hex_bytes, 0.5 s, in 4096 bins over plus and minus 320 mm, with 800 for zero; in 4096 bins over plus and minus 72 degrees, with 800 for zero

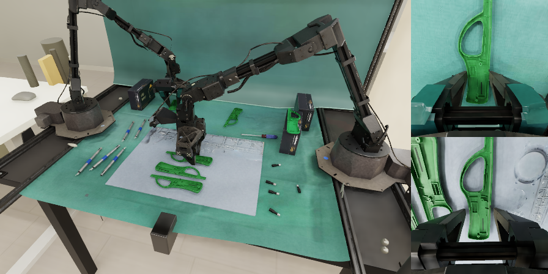R -41 474 585, 1 100 1, 26 -1 97, 41. L -144 479 950, 0 100 0, -99 0 12, 31. Camera 493, -1 57 82, 100 1 0

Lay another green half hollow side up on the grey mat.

7DE89770880781D7A45AC8077F277681A7EE802ADA
